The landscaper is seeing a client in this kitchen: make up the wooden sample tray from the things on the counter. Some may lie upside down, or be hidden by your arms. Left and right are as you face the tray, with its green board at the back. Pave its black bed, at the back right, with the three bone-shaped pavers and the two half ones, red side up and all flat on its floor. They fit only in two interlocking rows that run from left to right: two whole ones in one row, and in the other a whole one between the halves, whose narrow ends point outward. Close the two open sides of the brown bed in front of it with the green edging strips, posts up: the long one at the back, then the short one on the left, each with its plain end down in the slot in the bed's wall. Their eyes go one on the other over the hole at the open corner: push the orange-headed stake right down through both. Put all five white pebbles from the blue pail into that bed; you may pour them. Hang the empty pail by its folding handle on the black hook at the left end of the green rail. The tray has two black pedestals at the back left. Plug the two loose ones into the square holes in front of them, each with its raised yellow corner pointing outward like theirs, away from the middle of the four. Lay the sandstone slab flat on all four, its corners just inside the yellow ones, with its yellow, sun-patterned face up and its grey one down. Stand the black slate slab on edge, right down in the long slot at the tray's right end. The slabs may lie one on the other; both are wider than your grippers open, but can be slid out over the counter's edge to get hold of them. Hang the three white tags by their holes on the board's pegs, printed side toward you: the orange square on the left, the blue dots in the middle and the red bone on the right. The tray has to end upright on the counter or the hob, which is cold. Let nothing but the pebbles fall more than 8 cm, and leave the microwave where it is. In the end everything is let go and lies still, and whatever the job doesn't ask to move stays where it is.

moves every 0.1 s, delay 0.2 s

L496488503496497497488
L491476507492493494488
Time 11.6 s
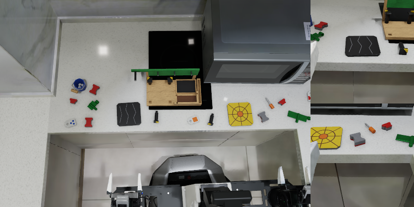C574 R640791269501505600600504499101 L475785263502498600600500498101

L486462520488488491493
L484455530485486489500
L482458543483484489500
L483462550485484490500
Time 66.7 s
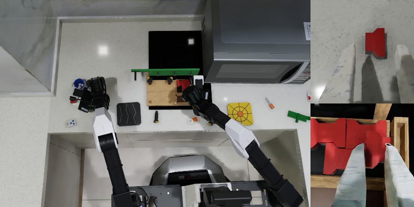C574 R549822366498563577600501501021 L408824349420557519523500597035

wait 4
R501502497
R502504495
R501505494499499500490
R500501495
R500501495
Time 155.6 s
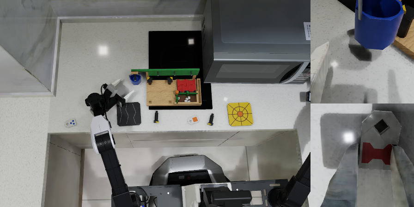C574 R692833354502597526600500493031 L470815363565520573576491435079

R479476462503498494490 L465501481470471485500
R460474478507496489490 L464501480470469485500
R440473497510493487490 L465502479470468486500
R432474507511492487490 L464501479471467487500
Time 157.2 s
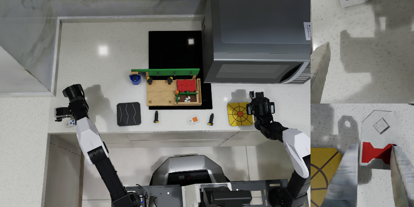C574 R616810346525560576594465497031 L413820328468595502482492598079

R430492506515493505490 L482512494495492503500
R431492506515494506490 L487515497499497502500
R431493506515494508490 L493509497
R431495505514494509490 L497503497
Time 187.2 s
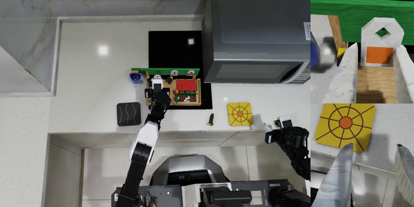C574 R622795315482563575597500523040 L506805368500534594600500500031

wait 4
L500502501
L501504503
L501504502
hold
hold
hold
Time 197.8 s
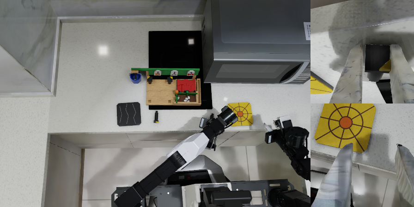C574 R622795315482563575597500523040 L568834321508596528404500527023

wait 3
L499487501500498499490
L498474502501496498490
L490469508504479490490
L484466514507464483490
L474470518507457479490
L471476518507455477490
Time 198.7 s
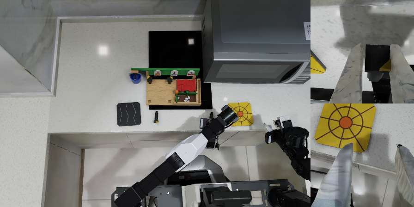C574 R622795315482563575597500523040 L566825323511593535401512499023

L470480517506455475490
L472480517506457473490
L471482518506458471490
L471484519506458470490
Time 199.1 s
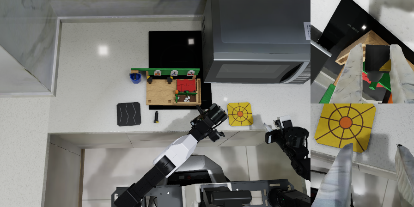C574 R622795315482563575597500523040 L555817331515584553433548443023

L471488518506459468490
L472490517506461467490
L470493515506462465490
L470494515506463464490
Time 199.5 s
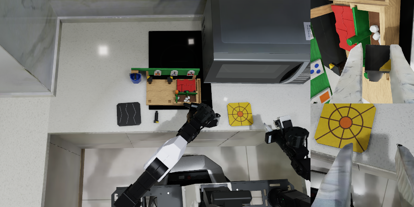C574 R622795315482563575597500523040 L545811338515571569505569428023

L469497514506466463490
L470498515507467462490
L470500515508468460490
L471501516508469459490
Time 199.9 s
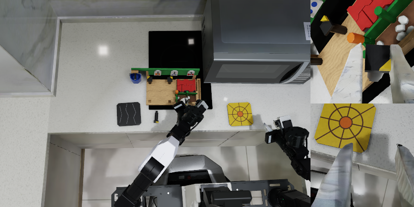C574 R622795315482563575597500523040 L534809344510555583574552456023

L473505514507475464490
L476509512506479470490
L483514507504488483490
L489517504501495494490
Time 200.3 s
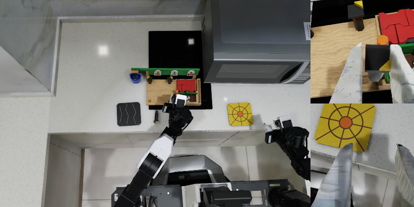C574 R622795315482563575597500523040 L524808350503540592600504495023

L493518502
L494515502
L496509501
L497504500
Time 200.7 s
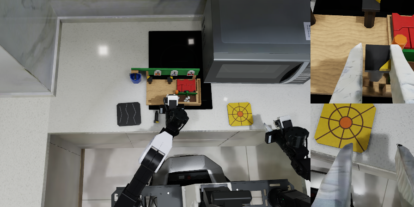C574 R622795315482563575597500523040 L521814351502538592600499499023

hold
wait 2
L499503500
L498506500
L498509499
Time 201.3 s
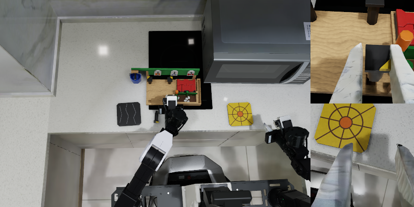C574 R622795315482563575597500523040 L521815351501538592600499499023

L498510499
L499507500
L500507500
L500508500
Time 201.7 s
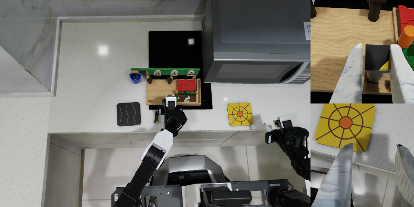C574 R622795315482563575597500523040 L520818351501539592600499499023

L499508500
L500509499
L500510499
L499511497498501501490
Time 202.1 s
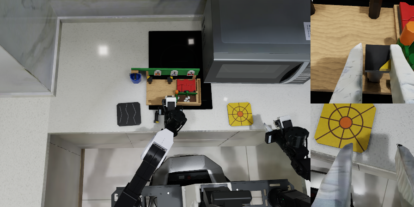C574 R622795315482563575597500523040 L520819351501538593600498499023

L499512497497501501490
L500510498
L500510498497501501490
L500510498497501501490
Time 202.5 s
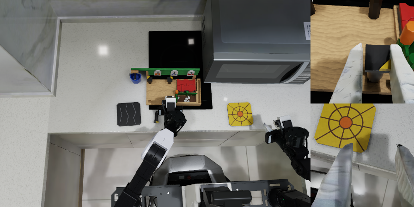C574 R622795315482563575597500523040 L520819351502537593600498499023

L500510498497500501490
L500510498497500501490
L500510498497501501490
L500507499
L500504499
L500504499
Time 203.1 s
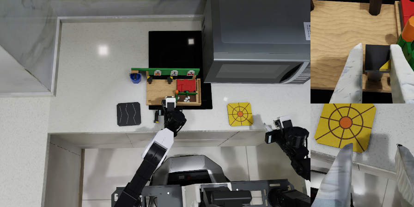C574 R622795315482563575597500523040 L520820351502538592600498499023

L500504499499500501514
L500504499499500501507
L500503499499500501505
L500495501
L500494502
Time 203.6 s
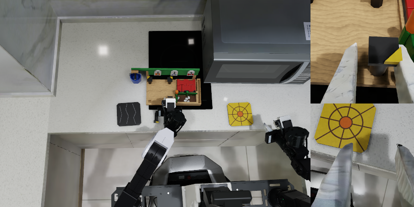C574 R622795315482563575597500523040 L520824350501541591600500499031

L500496501
L501496501
L501497501
L500491496
L499486492
L499481487
L500480484
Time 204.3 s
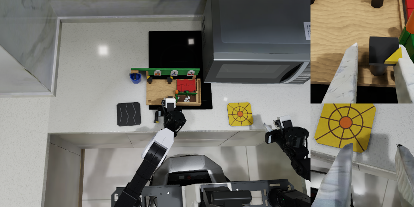C574 R622795315482563575597500523040 L519820349501540592600499499031

L501488489
L500496496
L499501499
L499503499
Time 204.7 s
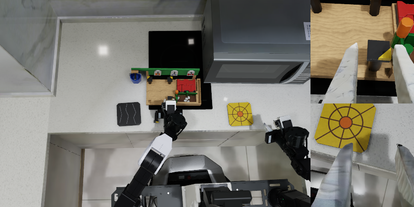C574 R622795315482563575597500523040 L520814346502539592600499499031

L500503499
L500503499
L500502499
L500502499
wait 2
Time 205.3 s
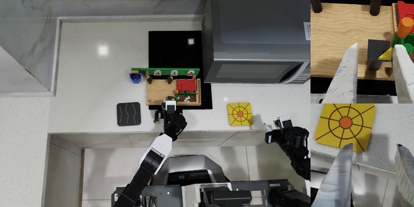C574 R622795315482563575597500523040 L520814346501539592600499499031

hold
hold
hold
L498501497498504508538
L497501495496508517538
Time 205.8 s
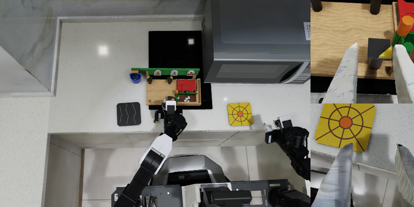C574 R622795315482563575597500523040 L520815345501539592600499499031

L494501491494515528524
L494498489493520535505
L491498487491523538500
L490499487490526540500
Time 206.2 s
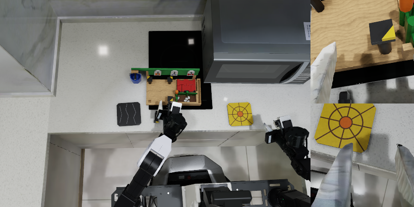C574 R622795315482563575597500523040 L518818341502550587590537477068

L490497487490528539500
L491496488490530537500
L491496488490532535500
L491497488490533534500
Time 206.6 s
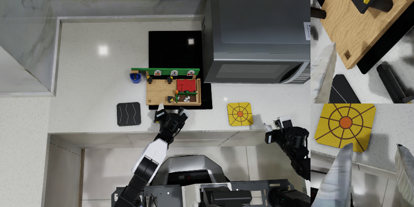C574 R622795315482563575597500523040 L514820334502566575536570438068

L490497487490535532500
L491497487489537531500
L490497487489538529500
L491498487488539526500
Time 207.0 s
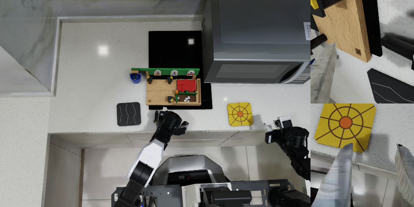C574 R622795315482563575597500523040 L511821327501580560463556426068

L490498487488540524500
L490498487488542522500
L491498488489540518500
L491498489489537514500
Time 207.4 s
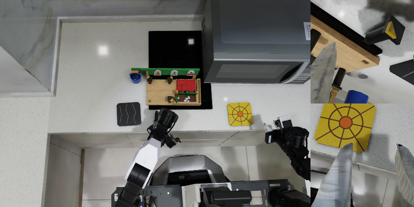C574 R622795315482563575597500523040 L507823320501591542410519461068

L493501495492529510500
L493504501494520506500
L495509506496510503500
L495512510
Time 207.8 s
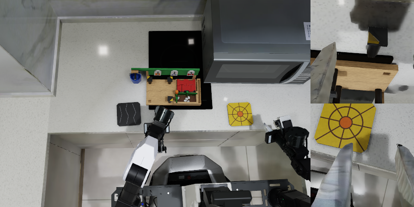C574 R622795315482563575597500523040 L504823317502595530400500504068

L498507508
L500502505
L501498503
L501497503
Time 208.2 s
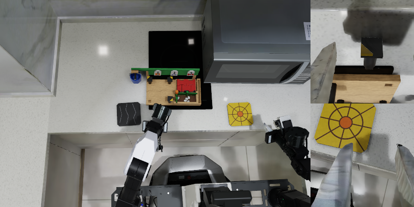C574 R622795315482563575597500523040 L503827318500596527400499505068

L501497503
L501497503
L501498502
hold
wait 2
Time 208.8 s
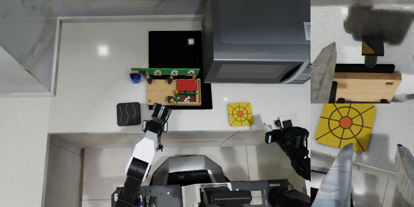C574 R622795315482563575597500523040 L503827319501596528400500505068

L501506506501500499482
L502513511501500499482
L501516510500500500490
L501516507
L502512506
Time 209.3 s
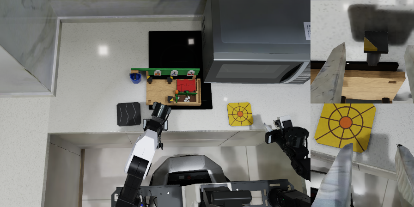C574 R622795315482563575597500523040 L504830322502596529400501506051

L502511506
L501507504
L500504501
hold
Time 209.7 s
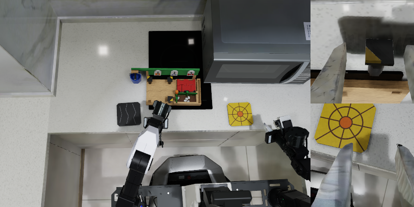C574 R622795315482563575597500523040 L504833325502596529400500506050

hold
L500501500499500500460
L500501500499500500460
L500501499500500501465
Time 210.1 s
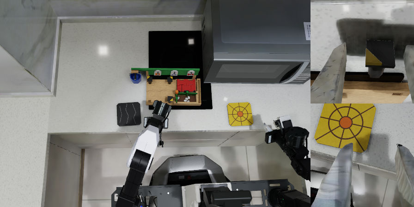C574 R622795315482563575597500523040 L504833325502596529400501506043

L499501498500500501477
L500501499500500500477
L499500499499500500477
hold
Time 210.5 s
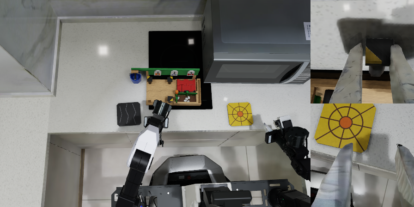C574 R622795315482563575597500523040 L504833325503595530400501506024

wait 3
L498489495500498500490
L496478490501497499490
L497474497506481493490
L497475508511466487490
L497483514513460482490
L497487516514457479490
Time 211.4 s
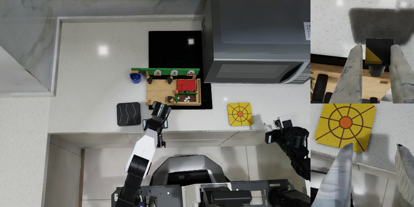C574 R622795315482563575597500523040 L503826324502594535403510480024

L497488517513458477490
L497488517513459475490
L496488518513460472490
L497489517513461471490
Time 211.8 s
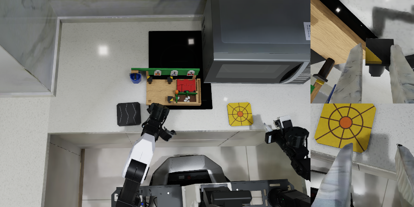C574 R622795315482563575597500523040 L502822330503585553443545432024

L496489517513462469490
L498488516513464467490
L497489516512466466490
L497490516512468465490
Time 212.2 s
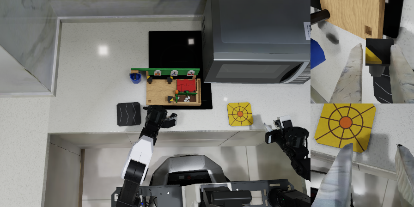C574 R622795315482563575597500523040 L501818337504571570513569429024

L496491516512469463490
L496493516512470461490
L496492516512473460490
L496492515511475460490
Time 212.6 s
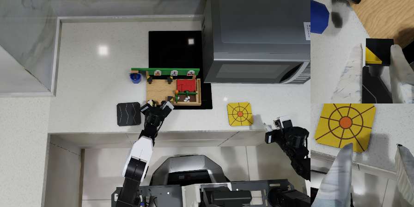C574 R622795315482563575597500523040 L500813344503555584576553463023

L495495513510480465490
L496497512509484470490
L495507507505491483490
L495513503502497494490
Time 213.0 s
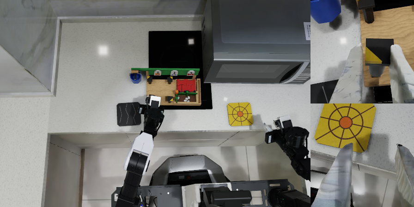C574 R622795315482563575597500523040 L498811349501540592600507495023

L495515501
L495512501
L498506501
hold
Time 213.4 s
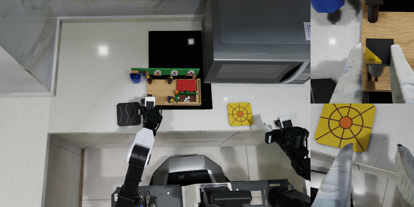C574 R622795315482563575597500523040 L497816350500539592600503498023

L500498500
L500498500
L500498501
hold
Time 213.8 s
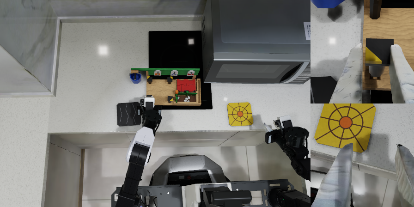C574 R622795315482563575597500523040 L496817350500539592600503498023

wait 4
L500502500
L500505499
L500508499
L500510499
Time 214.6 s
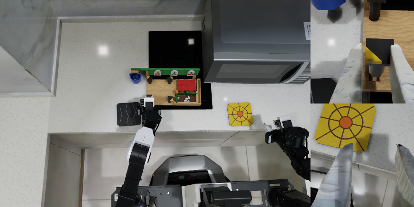C574 R622795315482563575597500523040 L496816350501538593600502498023

L500508499
L501507499
L501507499
L500507499
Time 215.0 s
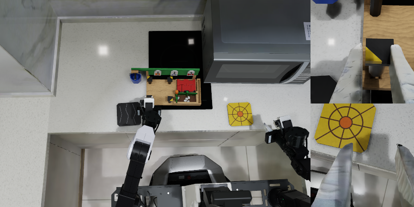C574 R622795315482563575597500523040 L496819350501538592600502499023

L500509498
L500512496497499501490
L499513493496499501490
L498512494496499502490
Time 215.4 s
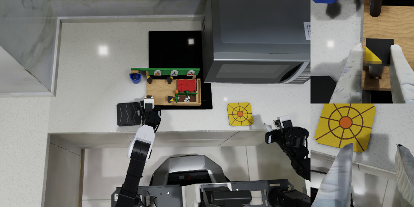C574 R622795315482563575597500523040 L496819350501536593600501499023

L499509496497500502490
L499508496497500502490
L499508496497500501490
L499508496497500501490
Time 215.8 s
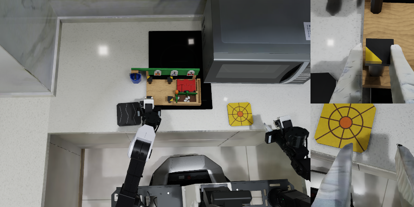C574 R622795315482563575597500523040 L496820350500537593600501499023

L499508496497500502490
L499507496497500501490
L499507496
L501509497497500502490
L502511497497500503490
L502511497497501502490
L502510497497501501490
L501508497
L501507497
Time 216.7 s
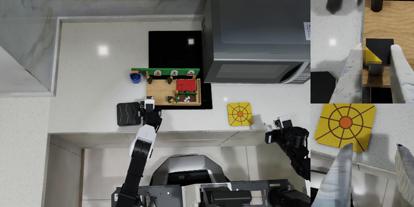C574 R622795315482563575597500523040 L496821350499538593600503500023

L501507497
L501507497
L501507497
L501507497
L501507497497501501514
L501507497497501501507
L501507497
L503492505504500499500
L503489505504500498500
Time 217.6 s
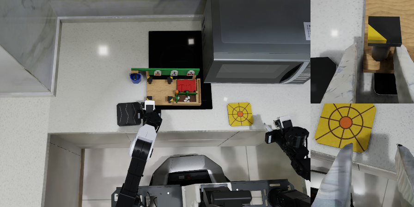C574 R622795315482563575597500523040 L496827347498545589600505499030

L502492503
L500495502
L500496502
L500498502
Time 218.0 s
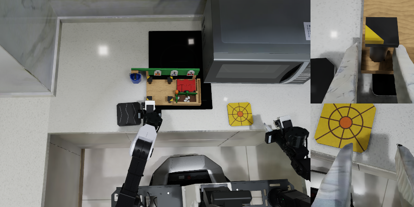C574 R622795315482563575597500523040 L496825348499543590600504499030

L500492497
L499487492
L500481487
L500482484
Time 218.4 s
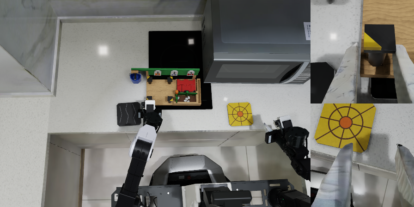C574 R622795315482563575597500523040 L496822348500541591600504499030

L500489489
L499497495
L499502497
L499504498
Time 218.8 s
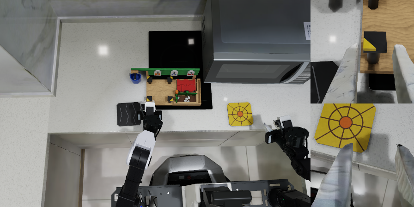C574 R622795315482563575597500523040 L497816344500540592600503499030

L499504498
L499503498
L500503498
hold
hold
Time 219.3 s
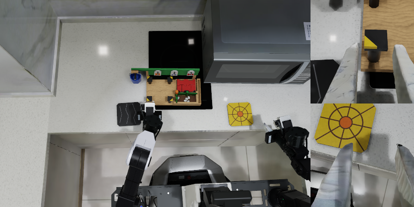C574 R622795315482563575597500523040 L497816344500540591600503499030

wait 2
R495507510497502501533
R490515519495503501533
R483528533491503500520
R478536542488503500500
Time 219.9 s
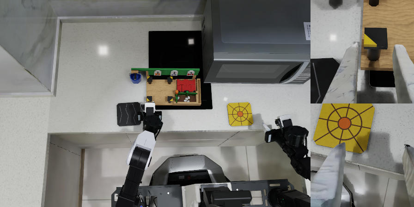C574 R622797317484565574598501520069 L497817344500541591600503499030

R475542548486503499500
R475548548485504498500
R475553546484504497500
R475553545484504496500
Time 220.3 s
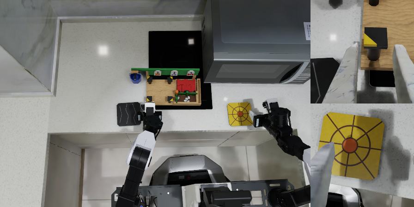C574 R613807335488574567599504513073 L497817344500541591600503499030

R477551540485504496500
R480549534487503496500
R488545519491502497500
R494542507495501498500
